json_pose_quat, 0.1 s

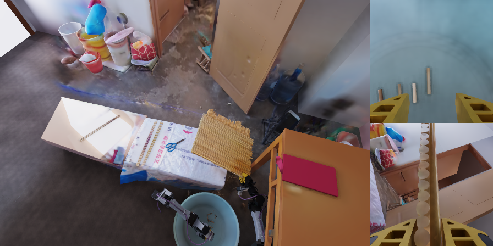R 400 -91 472, 43 85 32, 7 -38 92, 17. L -37 -74 148, -5 -65 -76, -100 7 0, 39. Camera -134 70 1772, 45 28 -85, 52 -85 0
{"right": {"position": [0.400, -0.091, 0.472], "rotation": [0.095, 0.200, 0.547, 0.807], "gripper": 0.017}, "left": {"position": [-0.037, -0.074, 0.148], "rotation": [0.254, 0.638, -0.688, 0.235], "gripper": 0.039}}

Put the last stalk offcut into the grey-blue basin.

{"right": {"position": [0.365, -0.095, 0.463], "rotation": [0.108, 0.152, 0.559, 0.808], "gripper": 0.000}, "left": {"position": [-0.031, -0.047, 0.181], "rotation": [0.241, 0.645, -0.689, 0.225], "gripper": 0.040}}
